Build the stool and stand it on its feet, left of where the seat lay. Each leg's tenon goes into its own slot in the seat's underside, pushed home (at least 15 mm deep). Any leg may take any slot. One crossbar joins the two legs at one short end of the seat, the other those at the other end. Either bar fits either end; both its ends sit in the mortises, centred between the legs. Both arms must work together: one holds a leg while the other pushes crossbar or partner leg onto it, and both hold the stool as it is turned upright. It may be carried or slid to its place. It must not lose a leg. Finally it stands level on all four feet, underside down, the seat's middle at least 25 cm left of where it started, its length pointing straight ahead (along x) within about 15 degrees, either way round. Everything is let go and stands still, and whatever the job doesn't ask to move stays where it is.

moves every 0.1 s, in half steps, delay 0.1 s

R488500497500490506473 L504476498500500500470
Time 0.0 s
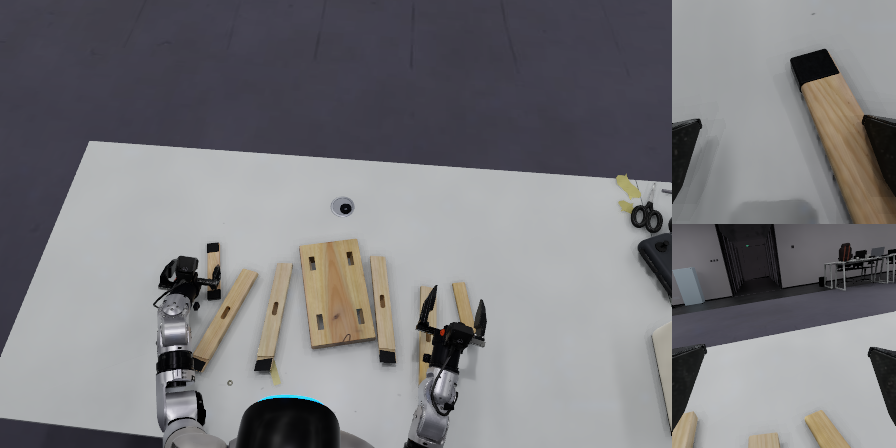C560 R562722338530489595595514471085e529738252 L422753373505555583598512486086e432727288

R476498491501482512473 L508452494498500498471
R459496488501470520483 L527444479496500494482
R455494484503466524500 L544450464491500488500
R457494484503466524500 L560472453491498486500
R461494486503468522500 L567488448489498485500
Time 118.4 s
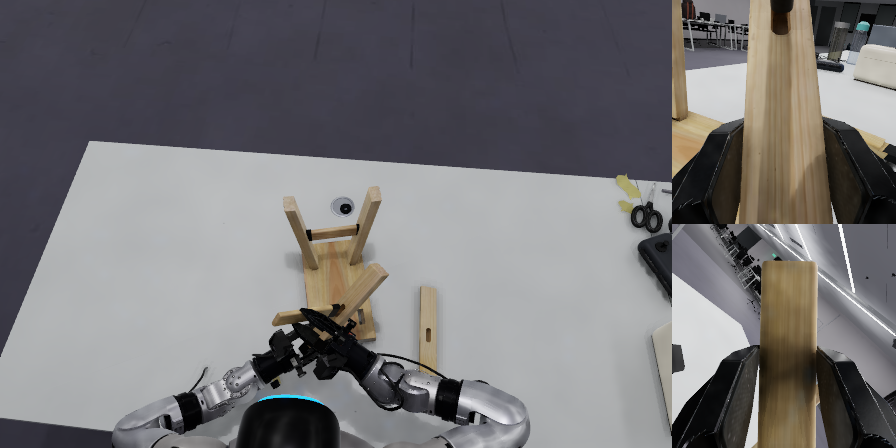C560 R486699324420478555548421539028e563701280 L495730326587497548548488413034e420721279

R514512507
R512510503
R510508501
R508510502
R504510500
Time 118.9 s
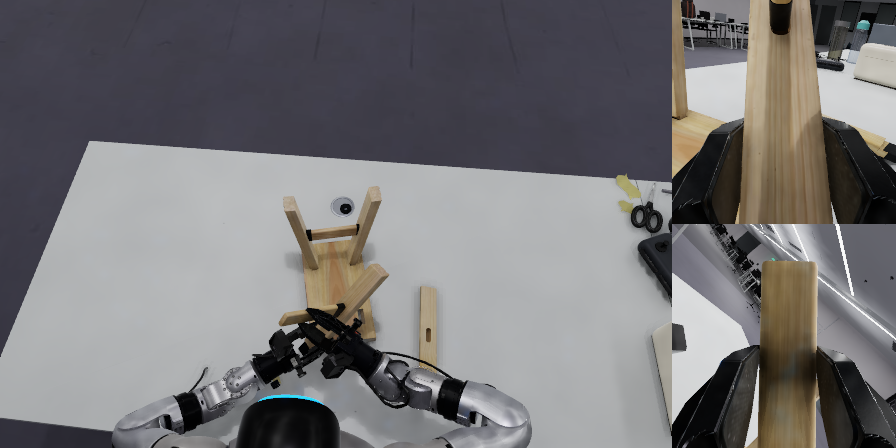C560 R488701324419476554549422539028e563702279 L495730326587498548548488413034e420721279

R500512500
R498512500
R496512498
R494512496
R494514496
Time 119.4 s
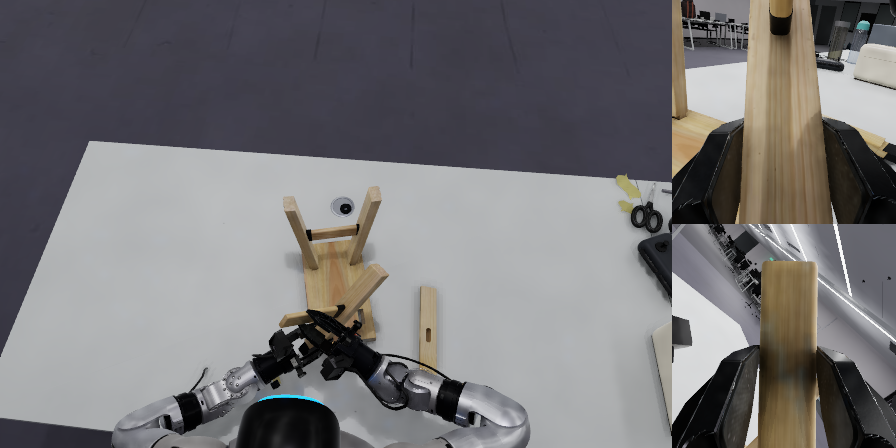C560 R488703324420475554549421537028e563703279 L495730326587498549548488413034e420721279

R496512496 L500496502
R498512496 L500496500
R502510498 L500496500
R506510502 L500494500
R510510503 L500494502
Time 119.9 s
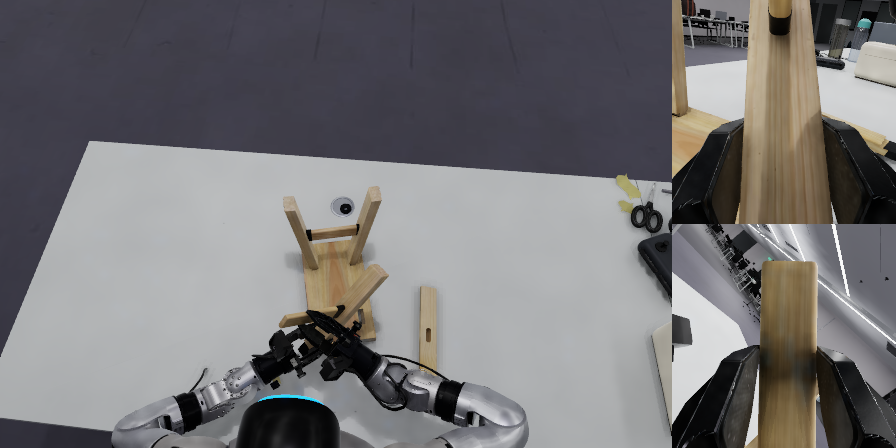C560 R488703324420475554550421537028e563703279 L495730326587498549548488413034e420721279

R512510507 L500494502
R512508507 L500494502
R513508509 L500496502
R515514517494506496490 L500486504504498496490
R519522525492512492490 L498478504506498492490
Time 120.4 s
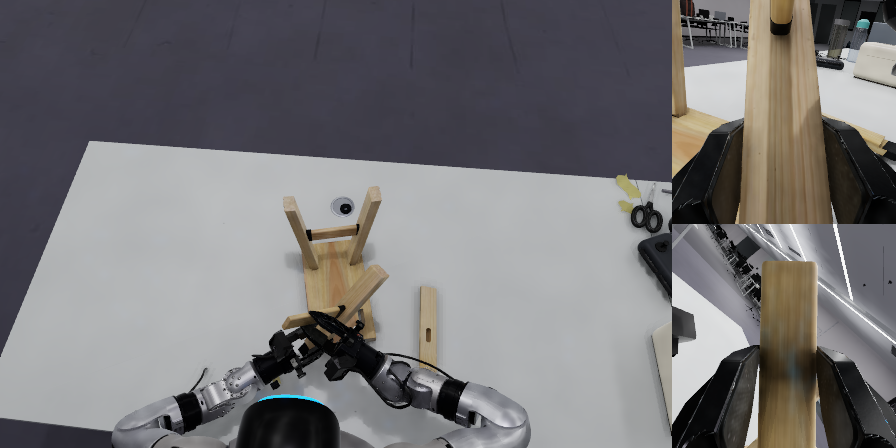C560 R489704324419475552549422538028e563703279 L495730326588498548548488413034e420721279

R524528529491514490490 L498468506509498489490
R526532533491516488490 L496460506511498487490
R524530529493514488490 L496462506509498487490
R521528525493514490490 L496464506509498489490
R519526521493512490490 L496466504509498489490
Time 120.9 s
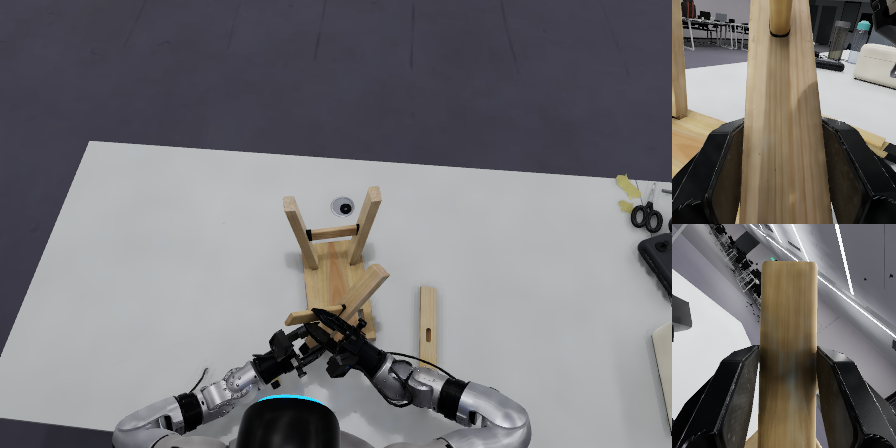C560 R490704325419476554549422539028e563703279 L495730326587497549548488413034e420721279

R519524521493512490490 L496466504507498490490
R517524521493512490490 L498468504507498490490
R513518515496508492490 L498474504506500492490
R511514509498506494490 L498480502506500494490
R508510506498504496490 L498484502504500496490
R508510508 L498484502504500496490
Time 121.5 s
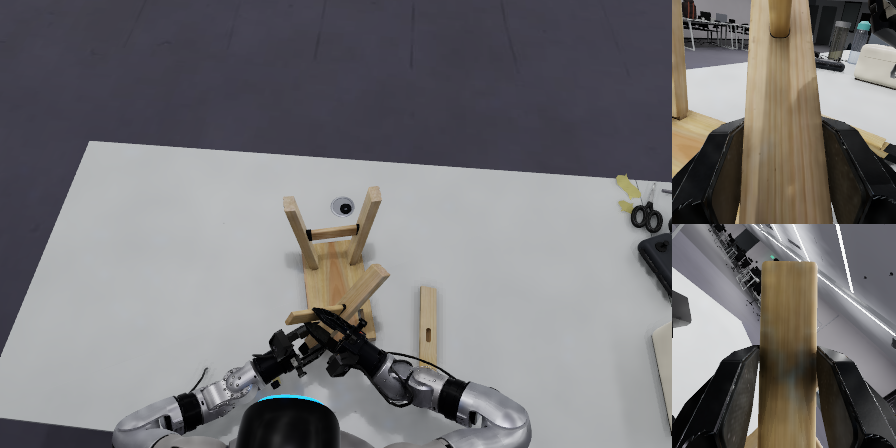C560 R491704326420476555549422539028e563702279 L495730326587497549548488413034e420721279

R506506506498502496490 L498488502
R504504502500500498490 L500494502502500498490
R502500500 L500498502
R500498498502500500490 L500502502500500500490
hold
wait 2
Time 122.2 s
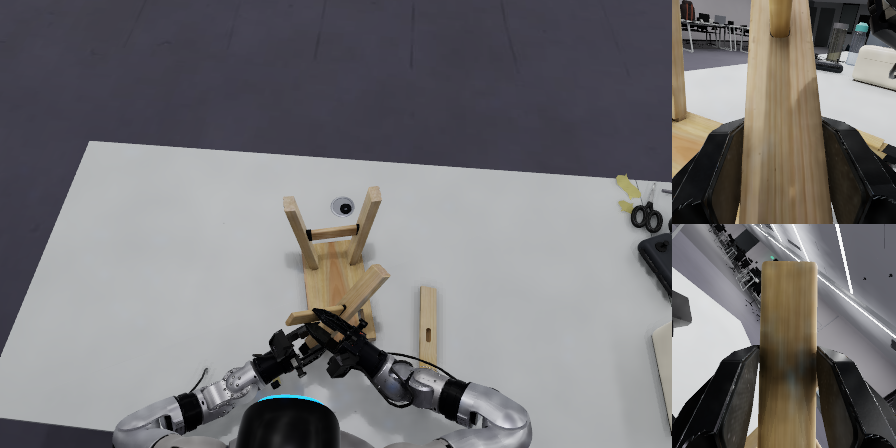C560 R491704325420476555549422538028e563702278 L495730326588496548547488413034e420721279

hold
L498500502500498500523
L498500502500498500523
L498502500498498502520
R500496502 L500506500
L500506498
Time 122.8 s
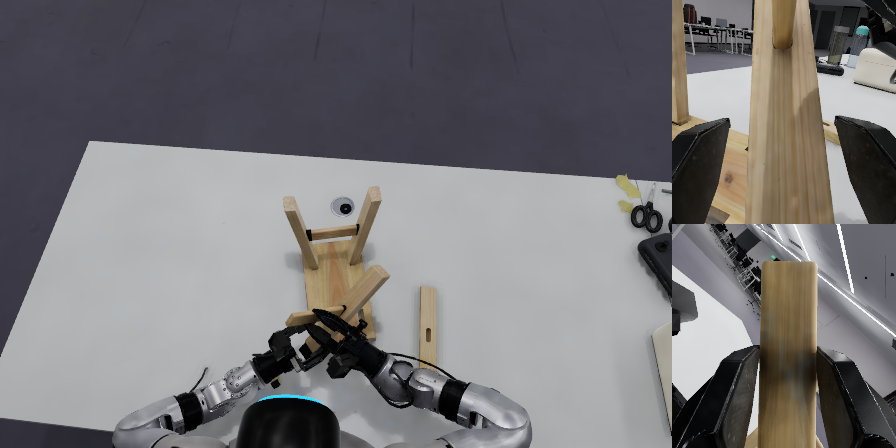C560 R491705325420477555549422539028e563702278 L495729326587495549548488413056e420721279

L500508500
L500508498
L483510489498500502508
L467512480498500502508
L449516475500496504505
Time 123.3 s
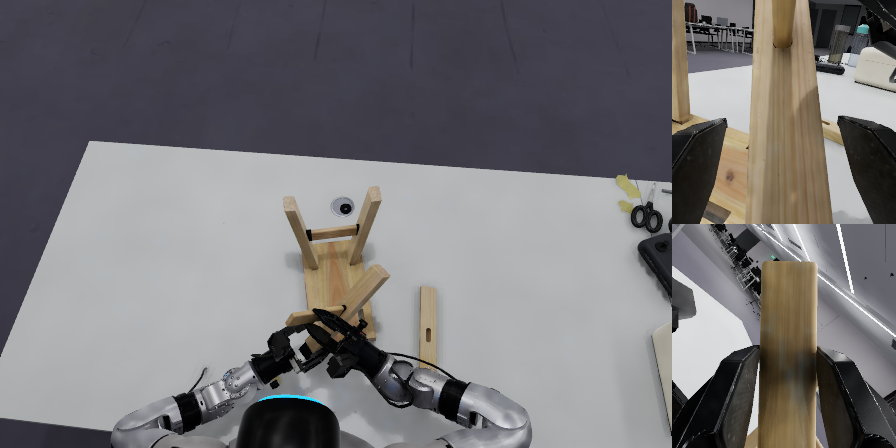C560 R491705325420477555549422538028e563702278 L493729325587496549548488413061e419720278

L444516473502494506500
R510500507506506492490 L449522483505488512500
R521502517509512483490 L456526492507482518500
R533506526515520473490 L468526500507482516500
R538506528518522469490 L476524501505486514500
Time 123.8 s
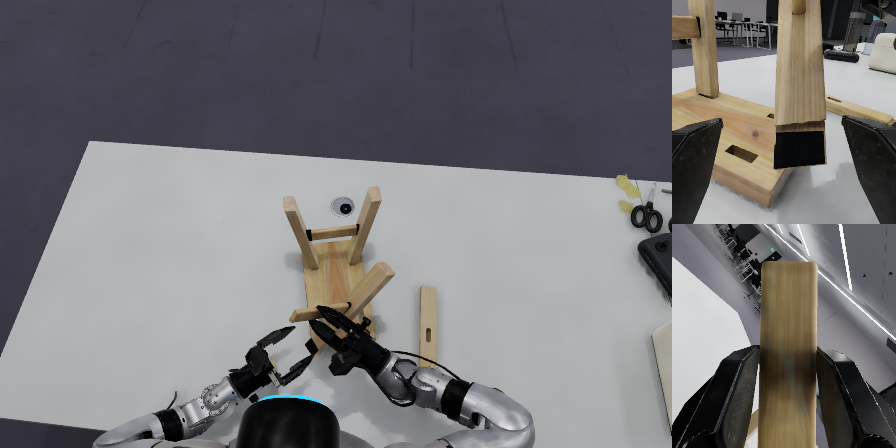C560 R493705327421479558546418534028e564701278 L483733322583500556556494417063e414717272

R540506532520524467490 L486516501503492510500
R542506532520526467490 L492514500498496508500
R542506534520526467490 L494512498496498506500
R542506532520526467490 L498512496
R529502522515518477490 L496512498
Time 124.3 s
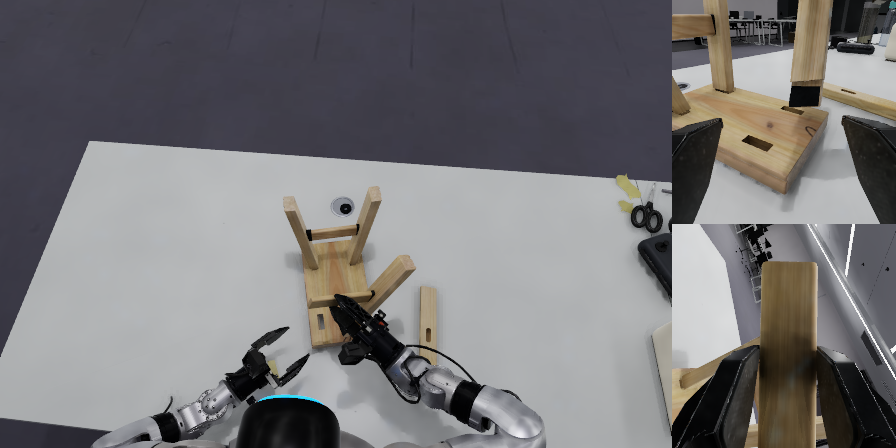C560 R501706333429489569529406515028e566696275 L481734322580502560560498420063e414716271

R523508519513516481490 L496512498
R519510517513514481490 L498512498
R517510515511512483490 L496512498
R508516508505508490490 L496512498
R502518504502504494490 L498512498
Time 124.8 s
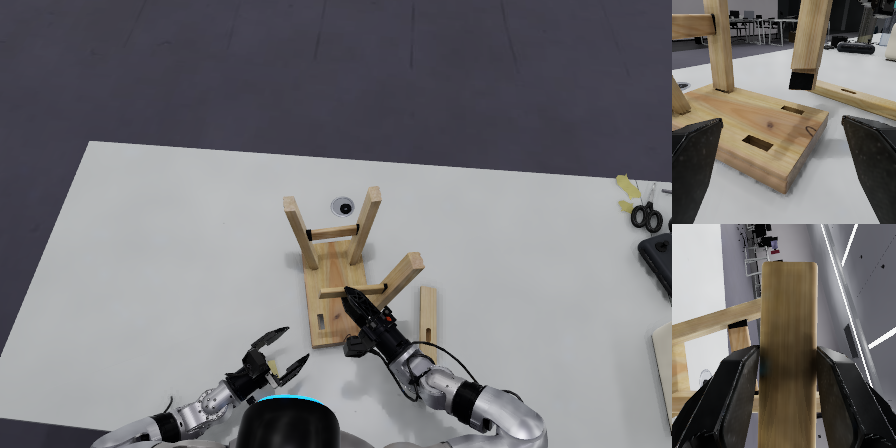C560 R504707336435491575518402504028e566695275 L481734322580502560560498420063e413716271

R500522502 L496512498
R502522502 L496512498
R500520500 L498512498
R500518500 L496512498
R502514500 L496512498
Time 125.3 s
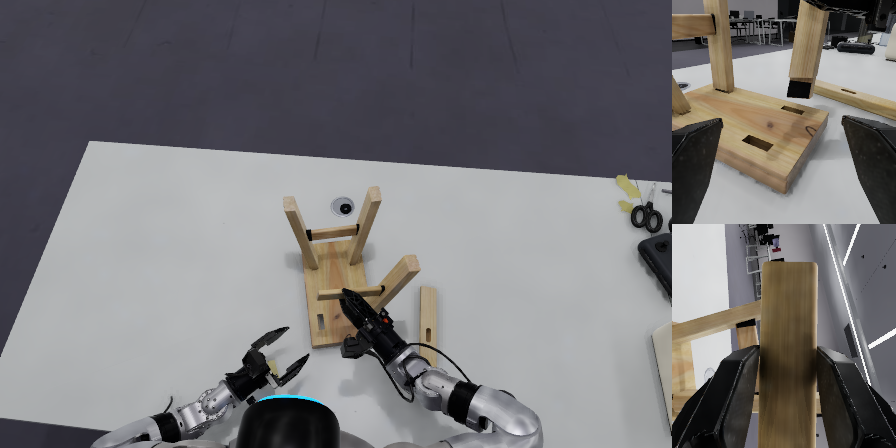C560 R503710336435492576517401504028e565698276 L481734322580502560560498420063e413716271

R502510500 L498512498
R504506500 L496512498
R504506500 L496512498
R504506500 L496512498
R504506500 L496512498
R502504498 L496512498
R502504498 L498510498
R502506498 L498510498
R502504498 L498510498
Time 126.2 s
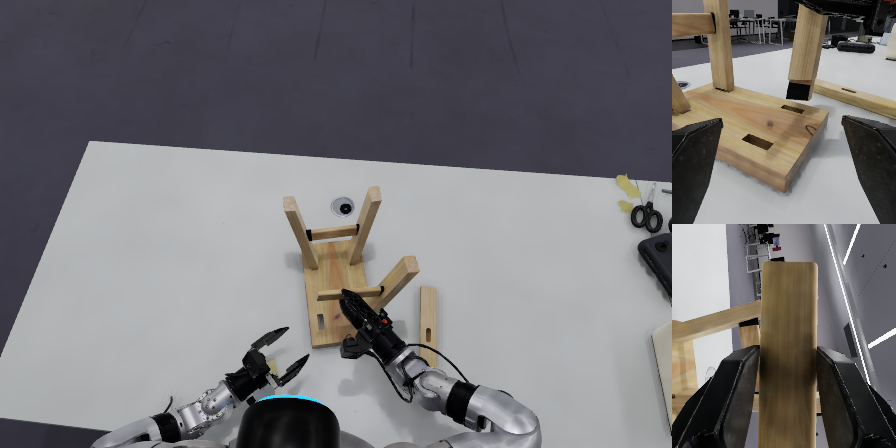C560 R503711337435492576516401503028e565698276 L481734322580503560560498420063e413716271

R502504498 L498508498
R504504500 L498508498
R504504500 L498508498
R504504500 L498508498
R504504500 L498506498
R504504500 L498504498
R502504498
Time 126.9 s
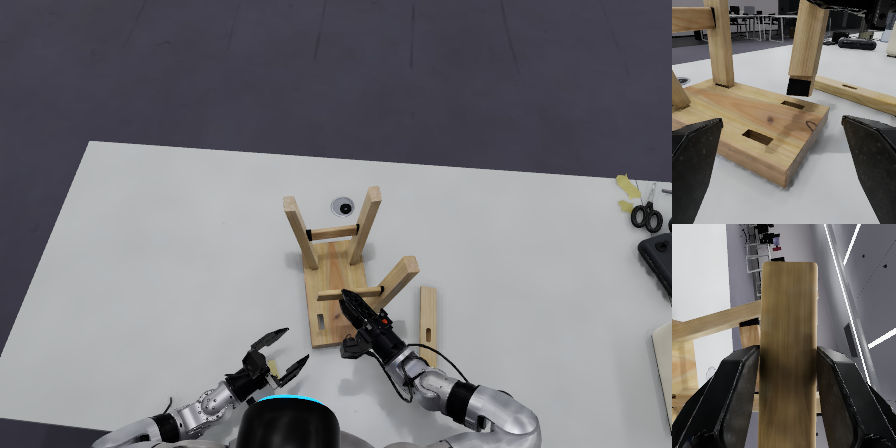C560 R503711337435492576516401504028e565698276 L480735322580504560560498420063e413716270

R502504498
hold
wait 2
R500508498502500498490
R498514496
R498520496502500496490
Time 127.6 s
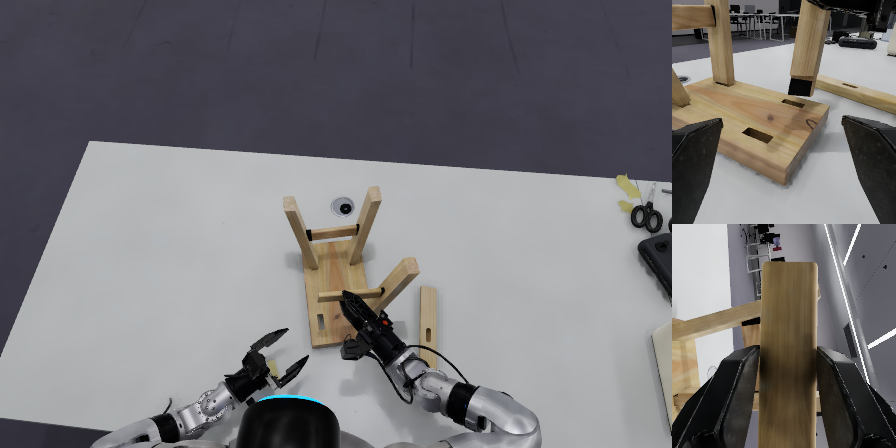C560 R503712336435492576516401503028e565699276 L480735322580504560560498420063e413716270

R498522494
R500518498
R500516500
R500510504500502498490
R500508506
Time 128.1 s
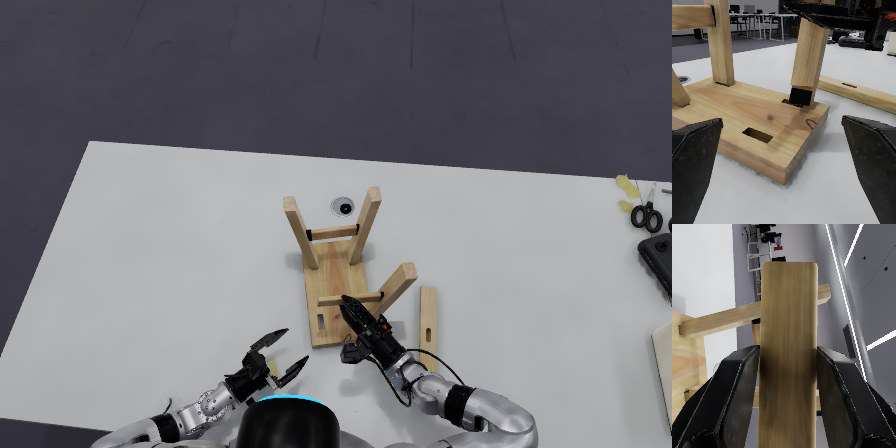C560 R503716336435493576514401502028e565701276 L480735322580504560560498420063e413716270

R503506510
R505506512
R505506512
R507506514
R505506516
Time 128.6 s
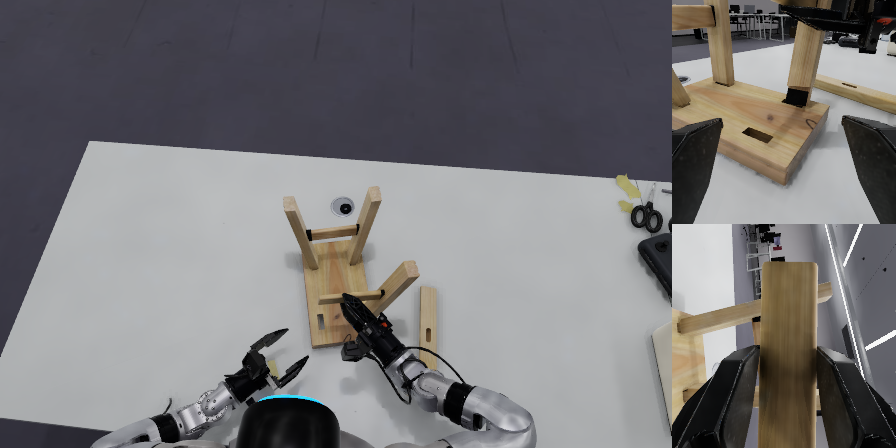C560 R503716337435492576514401501028e564701277 L480735322580504560560498420063e413716270

R503506516
R501506510
R500506504502502500490
R498506498506502500490
R498506492510502499490
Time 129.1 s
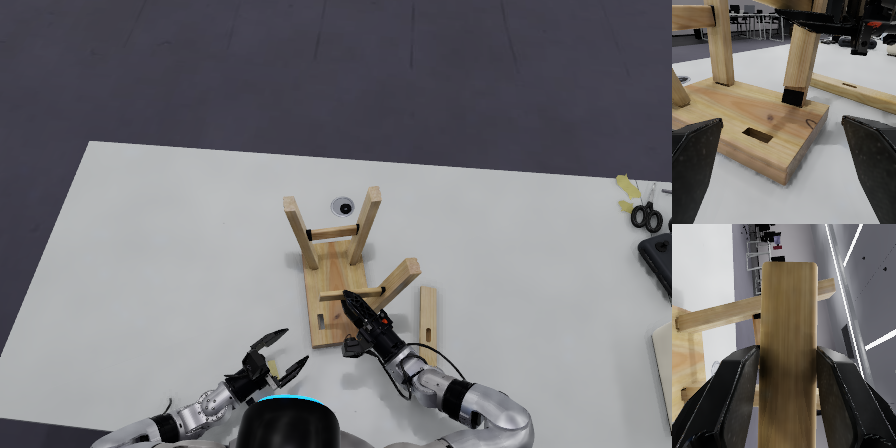C560 R504717338436492576514401501028e564702278 L480735322580504560560498420063e413716270

R497506488510500499490
R497508488510500499490
R495508488510500499490
R495508488510502499490
R493508486508502500490
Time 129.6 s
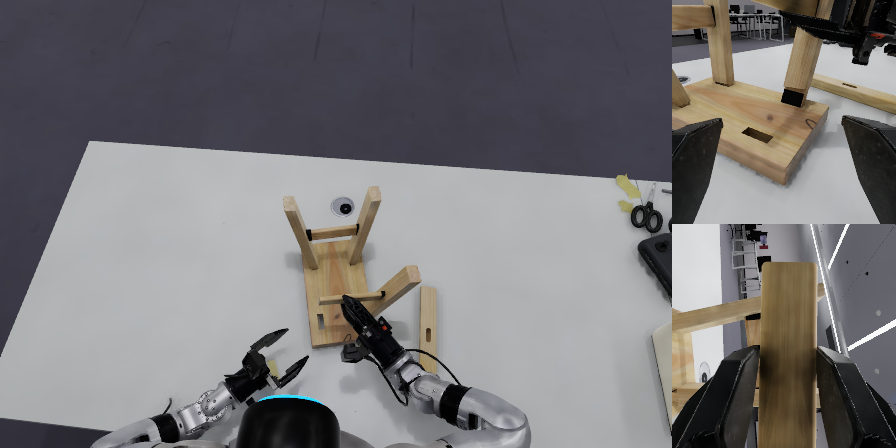C560 R504717336436485576514401492028e563704277 L480735322580504560560498420063e413716270

R493510486508500500490
R493510488506500498490
R493508490
R494506494
R496506494
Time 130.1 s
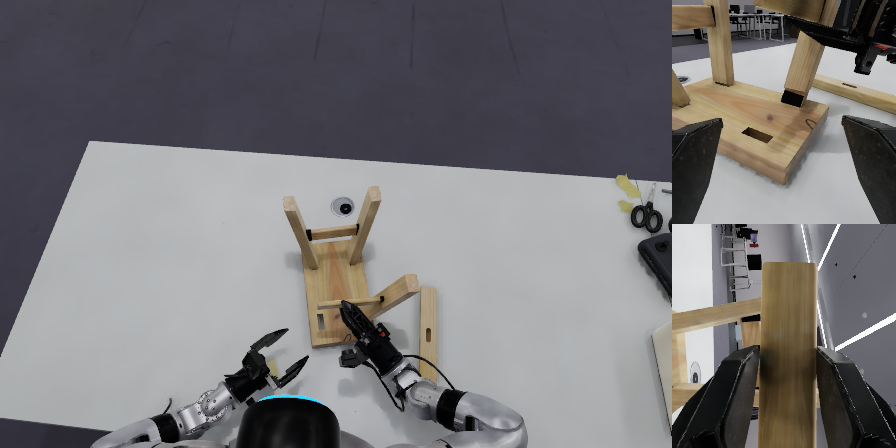C560 R503718334437480575513402485028e563707277 L480735322580504560560498420063e413716270

R496506496
R496506496
R496506498
R496504498
R496504498
R496504498
R496504498
R496504498
R496504496
R498504498
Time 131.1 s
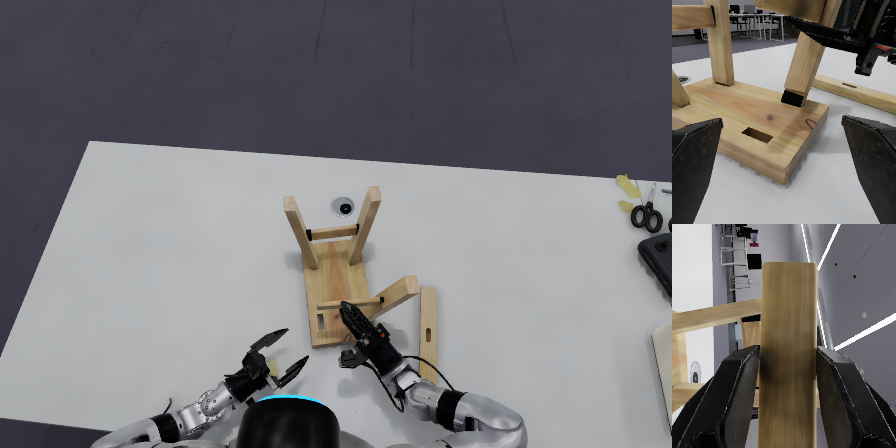C560 R503718334437481575513402485028e563707277 L480735322580504560560498420063e413716270

R498504498
R498504498
R498504498
R498504498
R498504498
R498504498
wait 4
R498504498
R496504498
R494504498
R494504498
R496502500
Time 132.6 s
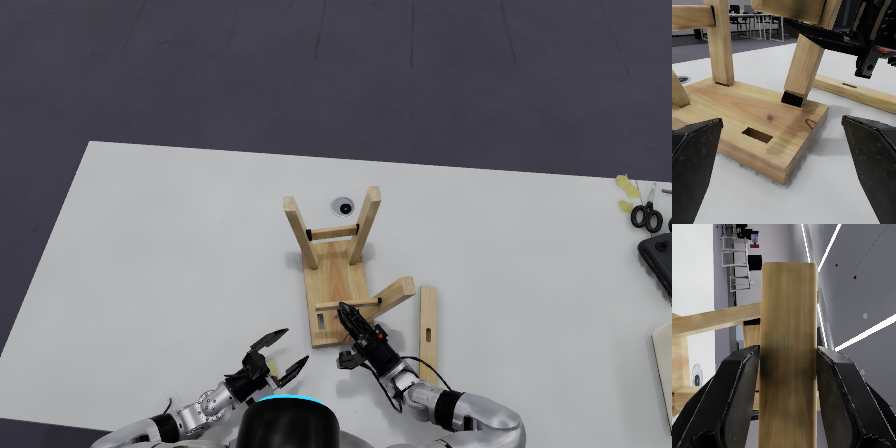C560 R502718333437481575513402486028e562707277 L480735322580504560560498420063e413716270

hold
R500496500
R502492500
R502490500502500500515
R504492502502500500515
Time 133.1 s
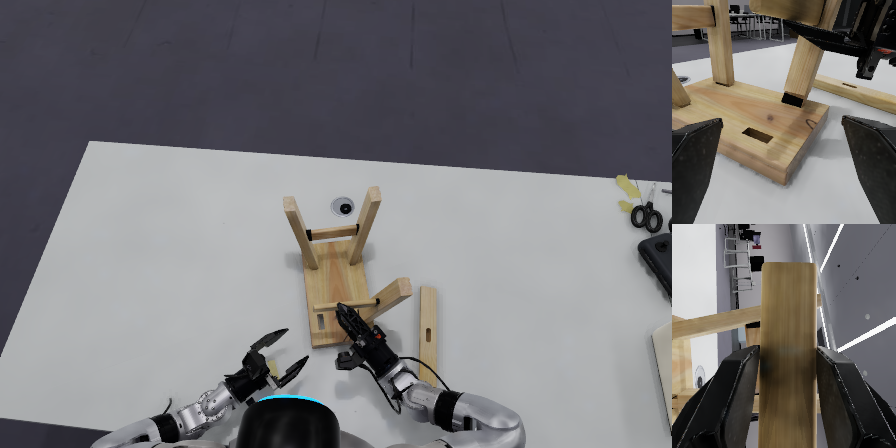C560 R501719333436482575513402487028e562707277 L480735322580504560560498420063e413716270

R504490504504500502513
R504492504
R506492506
R504490506
R504490504
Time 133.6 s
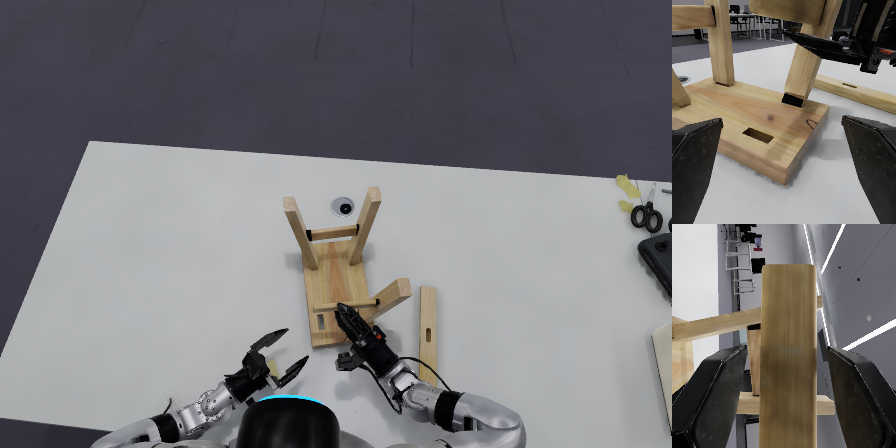C560 R501719333436482574513402488041e562707277 L480735322580504560560498420063e413716270

R504490504
R504490504
R504490504
R504490504
R504490504
R504492504
R502494504
R502494504
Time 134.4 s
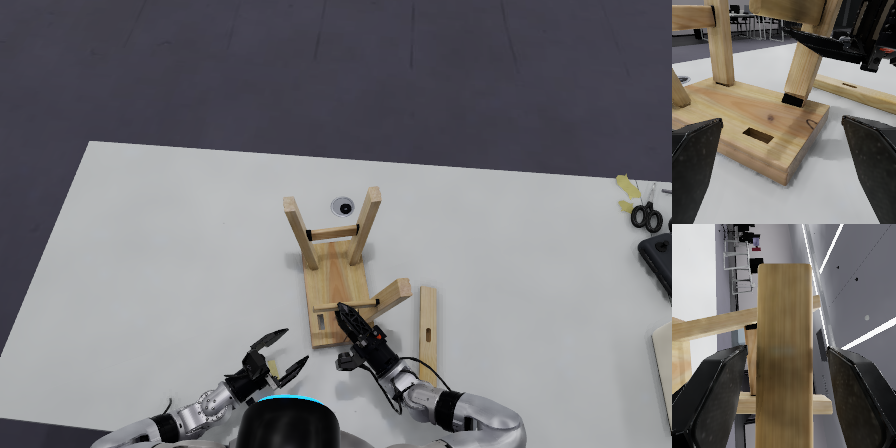C560 R501718333436481574513402487041e562707277 L480735322580504560560498420063e413716270

R502494504
R502494504
R502494504
R502494504
R502494504
R502496502
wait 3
R500500502500502500517
R500500502500502500517
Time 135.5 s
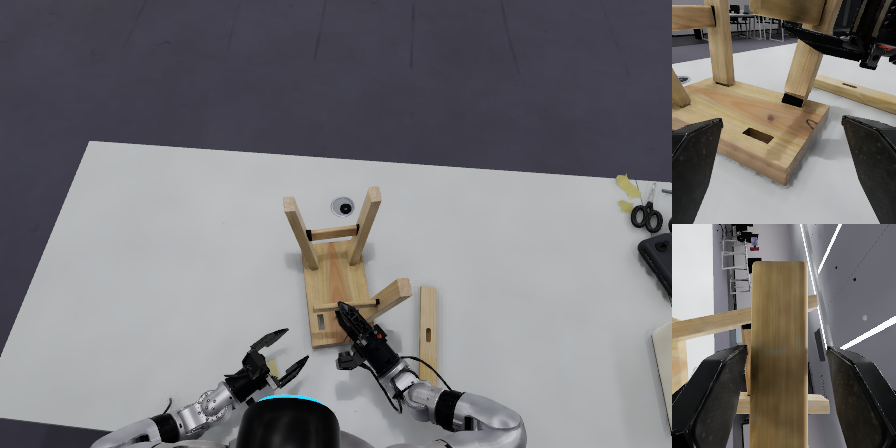C560 R501718333436481574513402486044e562707277 L480735322580504560560498420063e413716270

R500500500500500500510
hold
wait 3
R511504485
R524508471
R536512458496502502500
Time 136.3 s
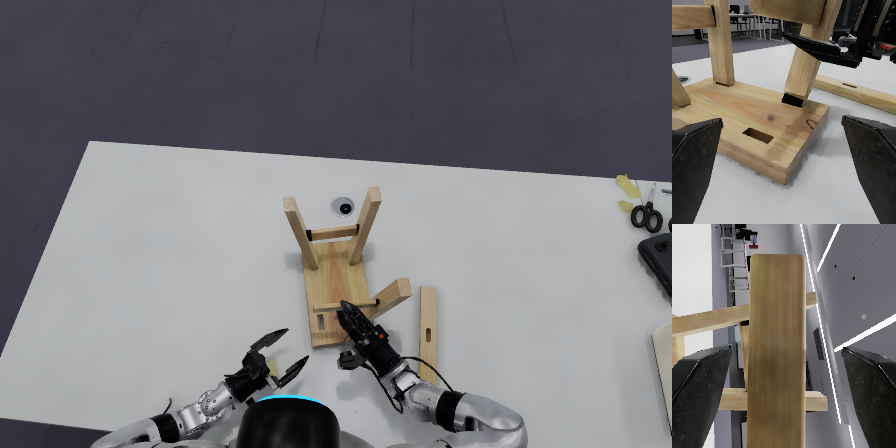C560 R503718332437480575513402485057e563706276 L480735322580504560560498420063e413716270

R536514452494502506500
R536514458489506513500
R534514466483510517500
R535516478477516525500
R535516486473520527500
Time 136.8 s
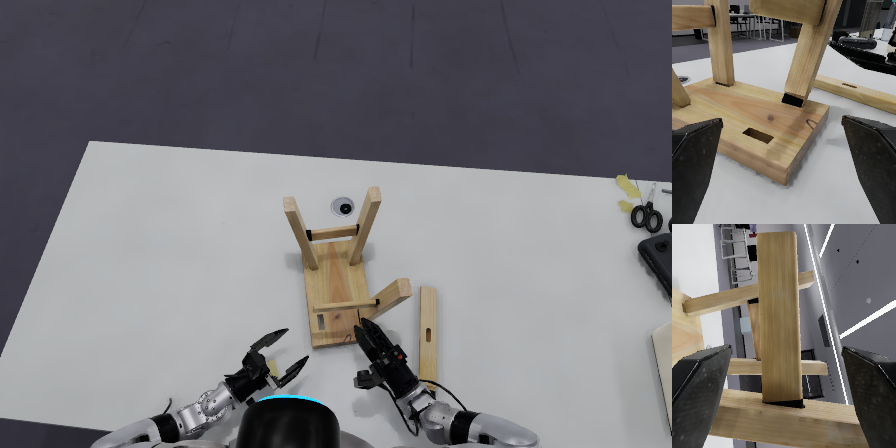C560 R512720325443481580519402490057e566703269 L480735322580504560560498420063e413716270

R536516490470522530500
R536514492470524530500
R536516492470524532500
R536516492470524532500
R538516492470524532500
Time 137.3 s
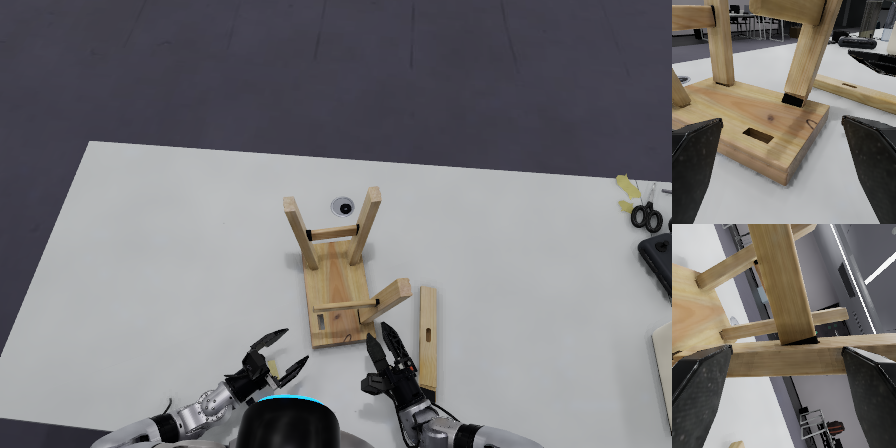C560 R521723324461488591539408505057e567702265 L480735322580504560560498420063e413716270

R536516490470524532500
R536518490470524532500
R536518490470524532500
R536518490470524532500
R536520490470522532500
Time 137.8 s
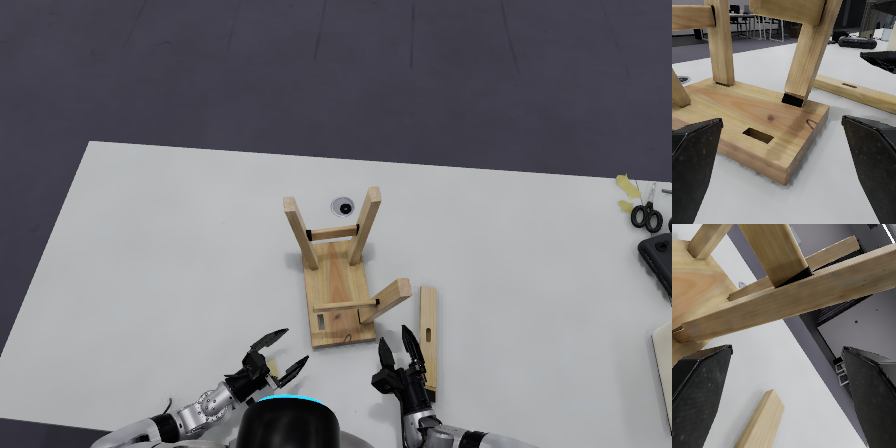C560 R530726324479501598560421513057e568699263 L480735322580504560560498420063e413716270

R534522494470522532500
R532524498470524532500
R528528505468524532500
R526532509468524532500
R527532513470524532500
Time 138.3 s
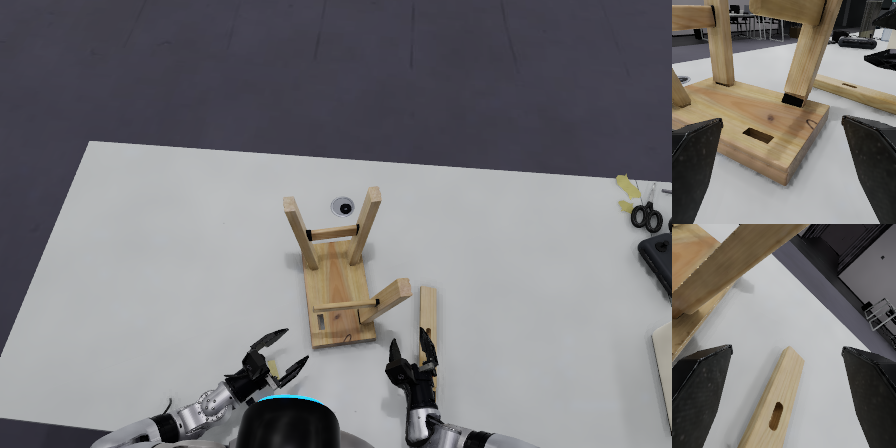C560 R538730324494518598578439516057e569695262 L480735322580504560560498420063e413716270

R525532515470524532500
R527532515470524532500
R529534515470524532500
R529534515470524530500
R529532517470524530500
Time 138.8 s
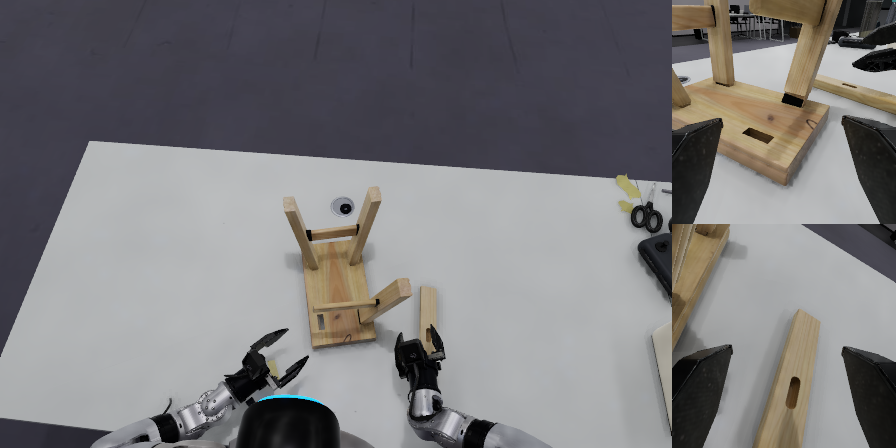C560 R544737328504538592592462511057e569694264 L480735322580504560560498420063e413716270

R529532517470524530500
R531534514468524530500
R522524507477516519500
R518522505481516517500
R518520507483514517500e500506502
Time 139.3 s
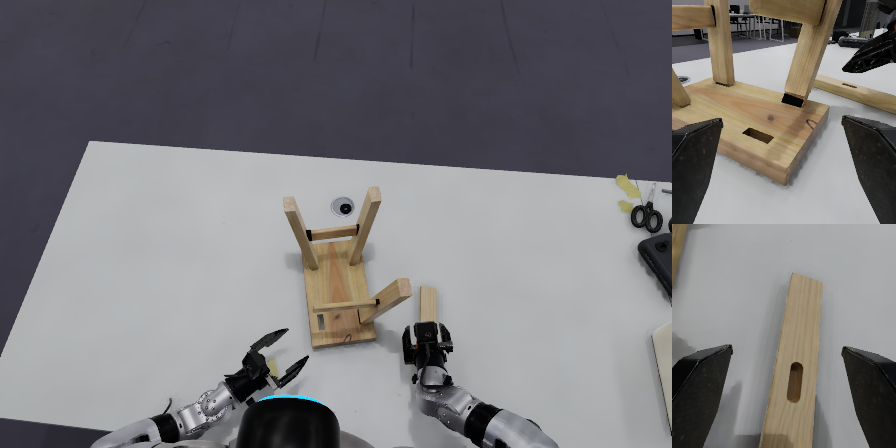C560 R549743331509557582598482502057e568693266 L480735322580504560560498420063e413716270

R519520511483516517500
R512512507489510513500
R510510505489508511500
R512510507489508511500
R515512509487510511500
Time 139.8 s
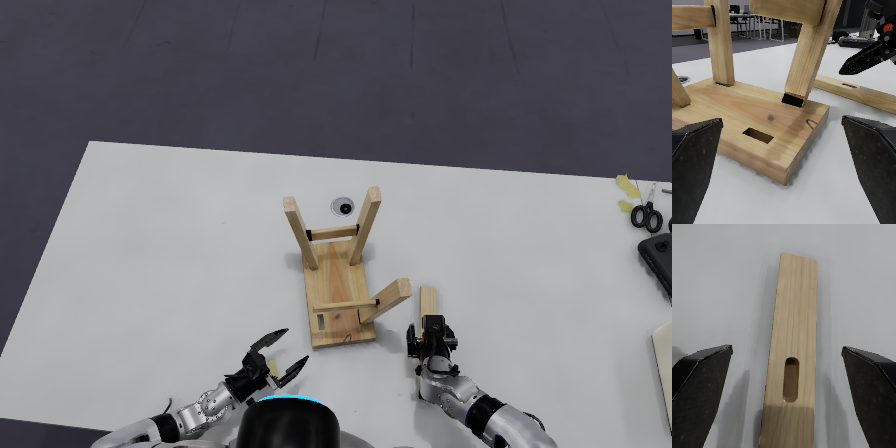C560 R552746333509565575600492495057e568693267 L480735322580504560560498420063e413716270

R510510505490508509500
R508508504492508508500
R508508506492506508500
R506504506494504506500
R504502504
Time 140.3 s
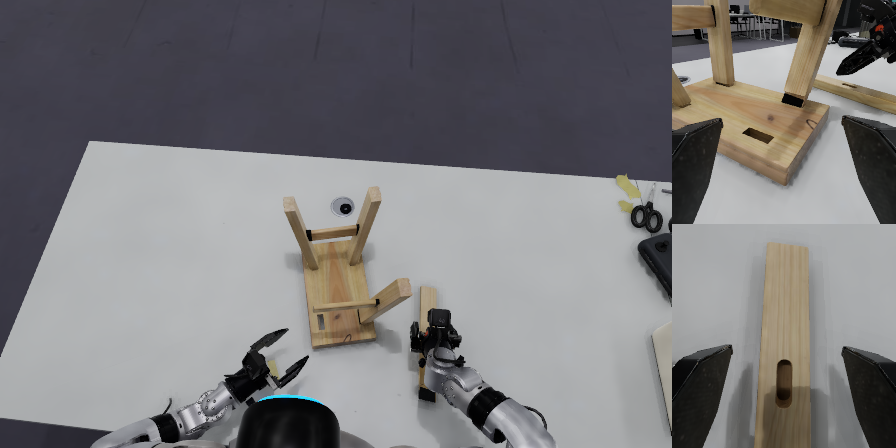C560 R554749333509571570599498490057e568694268 L480735322580504560560498420063e413716270

hold
R504500502
hold
hold
R504498502
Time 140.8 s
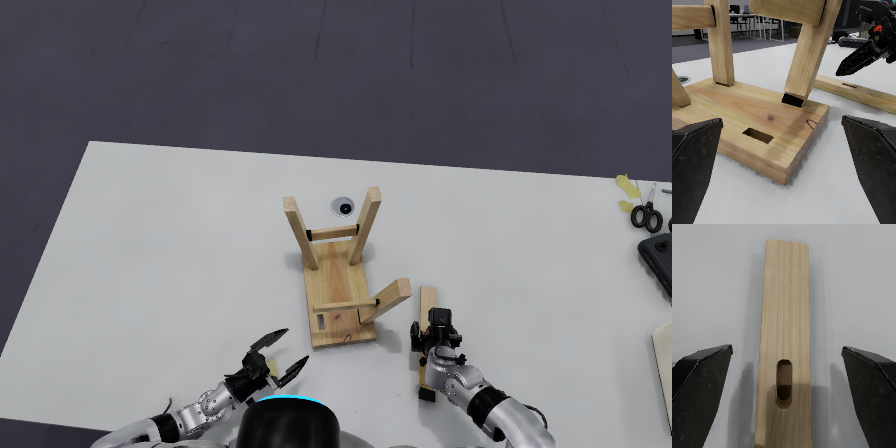C560 R554749333508572569599499490057e568694268 L480735322580504560560498420063e413716270

R504498502
hold
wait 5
R501516512
R501528526
R501526522
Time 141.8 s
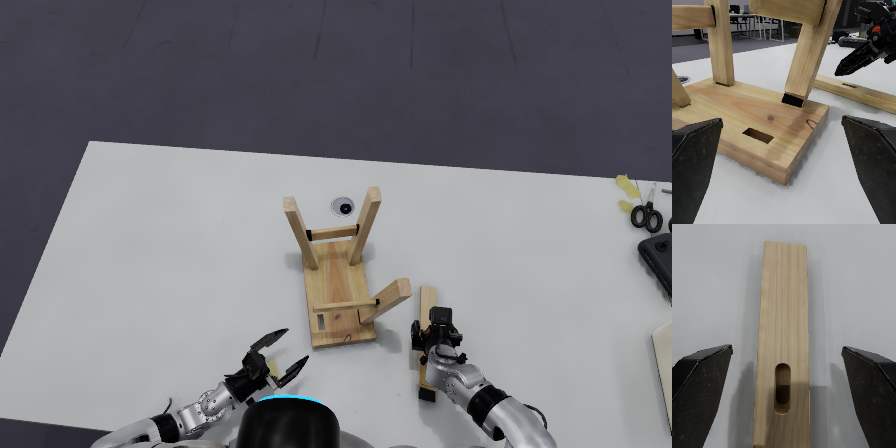C560 R554750335508572569599500489057e568695269 L480735322580504560560498420063e413716270

R505524520
R503522518
R499526522
R503520516
R503516514e492526506
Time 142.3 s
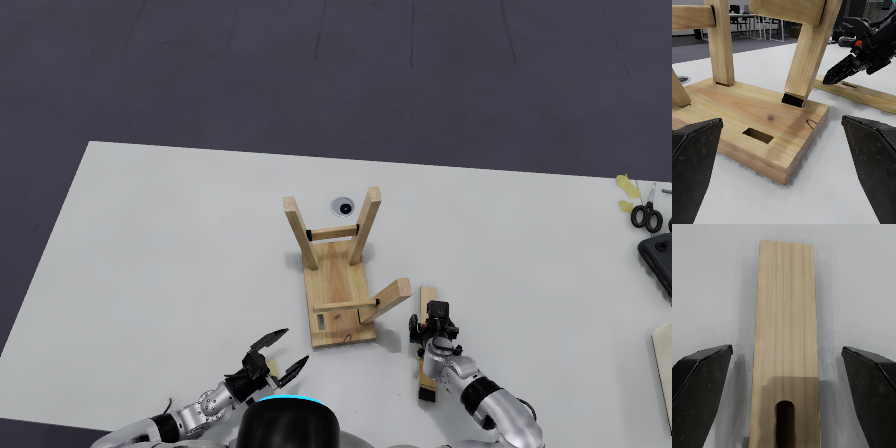C560 R554755339508572569599500489057e566700273 L480735322580504560560498420063e413716270

R501512514e494524504
R499508516
R503504518
R501506514
R499504514
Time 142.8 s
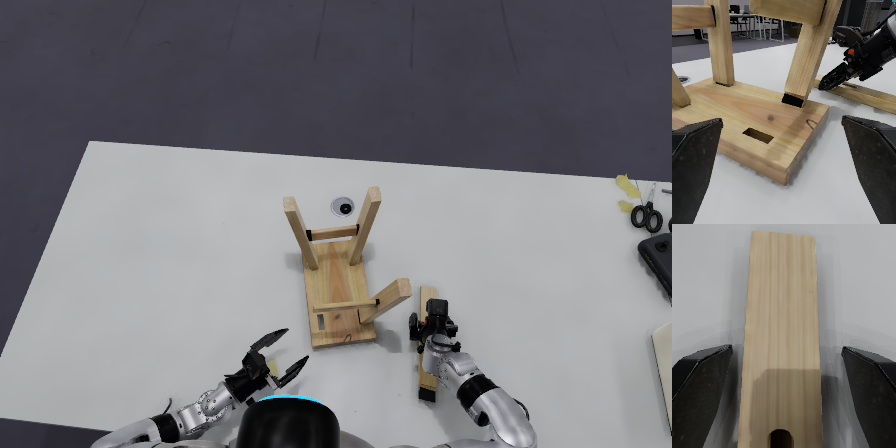C560 R555759341509572568599499488057e565704274 L480735322580504560560498420063e413716270

R499502510502500498460
R496502506502498498460
R496500504502498498460
R496500502500498500467
R496500502500498500467
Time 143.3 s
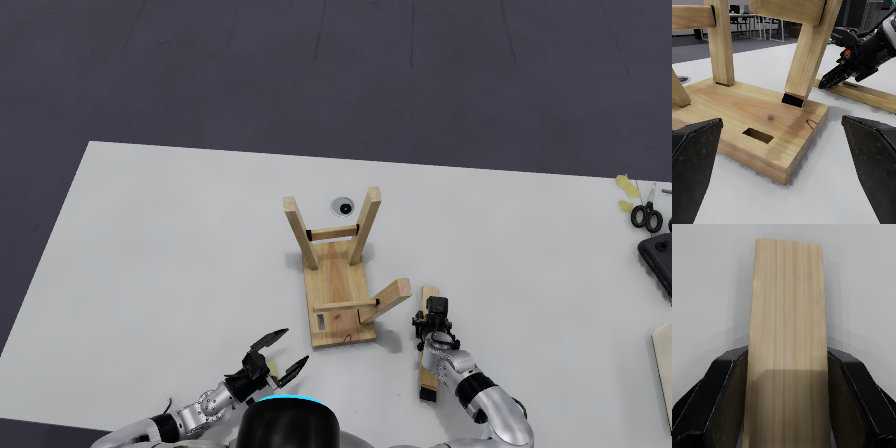C560 R555759343509572569599499488034e564705275 L480735322580504560560498420063e413716270

R494500502500498500467
R494500502
R494500500
R494500500
R494500502
R494500500
R494500500
R494500500
R494500500
R494500500
R494500502
R496500502
hold
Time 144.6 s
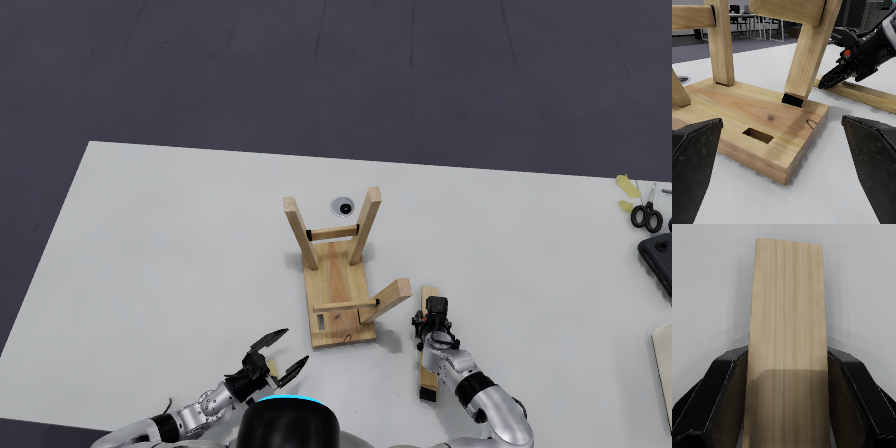C560 R555759343509572569599499489034e564704274 L480735322580504560560498420063e413716270

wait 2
R498476494500496502490
R497452486500494502490
R492438464500484508490
R483438451501478516490
R484458461501482514490
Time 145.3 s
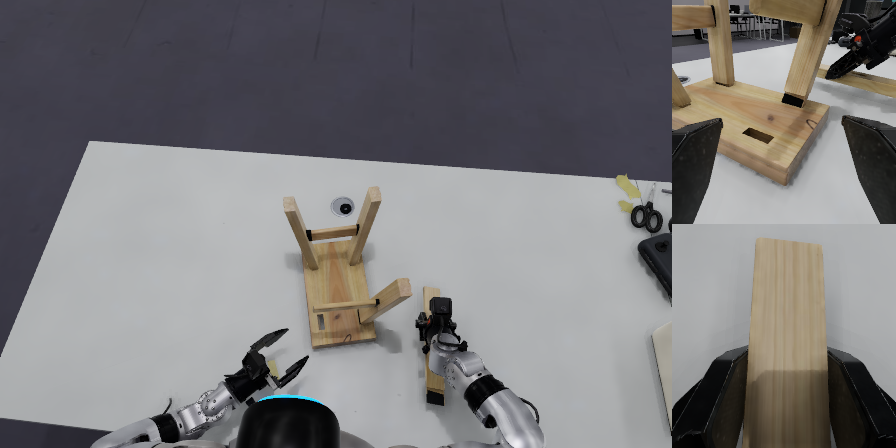C560 R556752339504573569600499495034e567698271 L480735322580504560560498420063e413716270

R476466457501478518490
R477468445499472520490
R491472448499478514490
R479468451501474518490
R479468443501472522490
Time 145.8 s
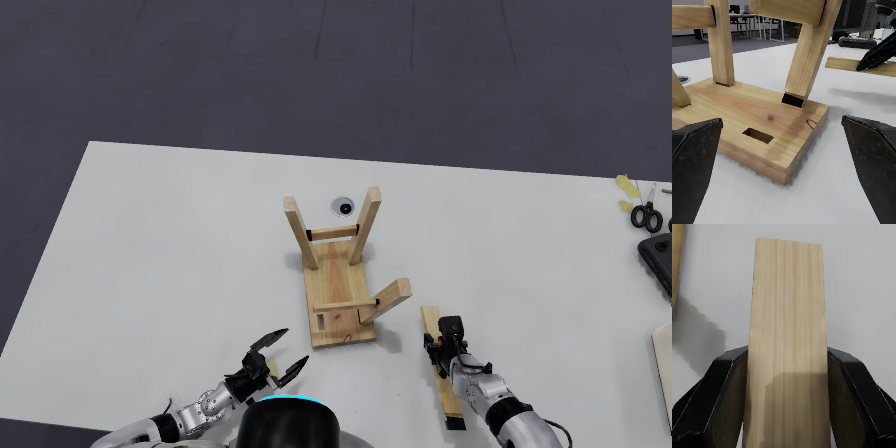C560 R553747328484574566599510512034e568684262 L480735322580504560560498420063e413716270

R491472448501478516490
R483476445501476518490
R485474437499472518490
R495480440499478512490
R485478445501476516490
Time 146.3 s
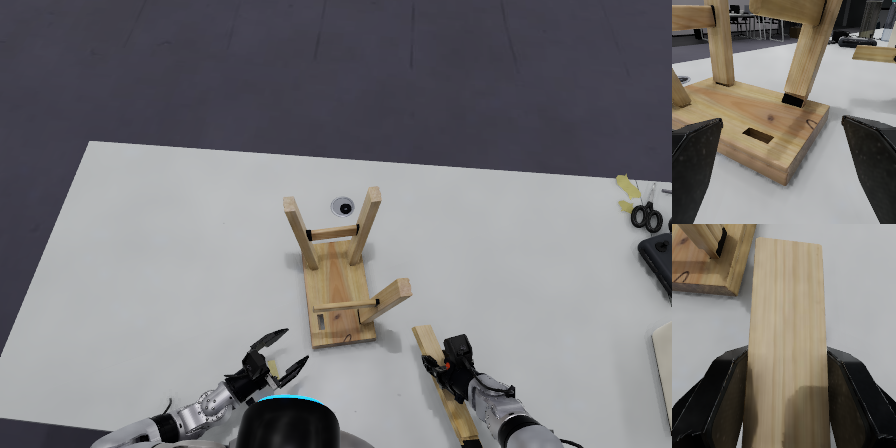C560 R550740316463571560592522531034e564671258 L480735322580504560560498420063e413716270

R477474443501472520490
R464466454507470524490
R450464471513472525490
R439464487517476527490
R434460495519476527490
